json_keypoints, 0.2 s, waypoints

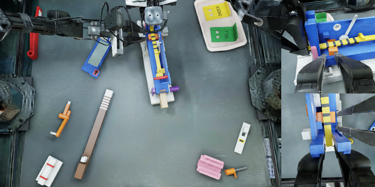R 243 -37 105, -22 0 -98, -4 100 0, 12. L 194 -15 92, 3 -96 -29, -100 -1 -7, 11. Camera -199 8 874, 24 0 -97, -4 -100 -1
{"right": {"points": [269.7, -36.7, 222.1, 243.8, -53.0, 105.0, 242.6, -21.4, 105.1]}, "left": {"points": [191.2, 99.7, 126.9, 178.7, -15.2, 91.2, 210.0, -15.1, 93.4]}}

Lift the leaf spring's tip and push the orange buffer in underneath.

{"right": {"points": [266.8, -35.1, 223.3, 240.9, -45.7, 106.2, 240.1, -25.8, 106.3]}, "left": {"points": [186.2, 97.1, 131.9, 178.1, -18.3, 96.2, 211.0, -16.6, 98.4]}}
